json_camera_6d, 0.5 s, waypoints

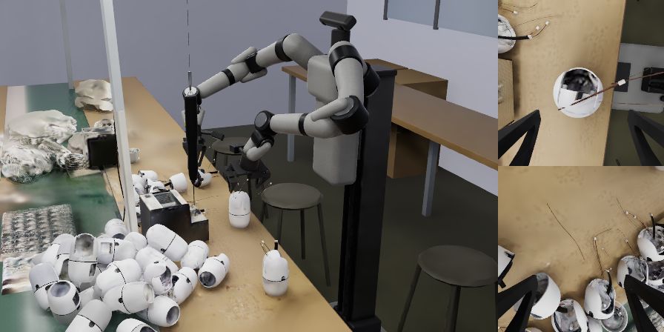R -190 -11 2148, 9 99 -5, -6 -4 -100, 89. L -16 67 1898, -16 76 62, 90 -14 41, 89. Camera 857, 0 -94 -34
{"right": {"position": [-0.190, -0.011, 2.148], "rotation": [0.994, -0.096, -0.059, -0.064, -0.045, -0.997], "gripper": 0.089}, "left": {"position": [-0.016, 0.067, 1.898], "rotation": [-0.397, -0.630, 0.668, 0.903, -0.138, 0.408], "gripper": 0.089}}

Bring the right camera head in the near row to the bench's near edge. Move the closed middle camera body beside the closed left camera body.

{"right": {"position": [-0.242, -0.020, 2.210], "rotation": [0.913, 0.068, 0.402, 0.394, 0.107, -0.913], "gripper": 0.090}, "left": {"position": [-0.028, 0.058, 1.925], "rotation": [-0.249, -0.192, 0.949, 0.968, -0.088, 0.236], "gripper": 0.090}}
